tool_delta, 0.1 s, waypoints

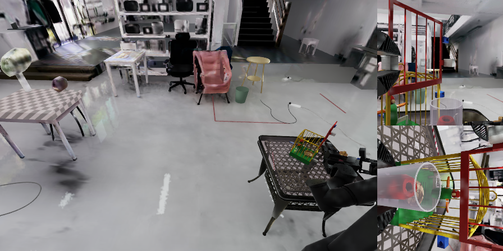R 1039 952 894, -64 36 68, 72 -1 69, 55. L 942 811 885, 33 0 94, 0 100 0, 22. Camera 1055, 0 59 81, 100 0 0

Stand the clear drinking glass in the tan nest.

R508506502499501500459 L500500500499500501478
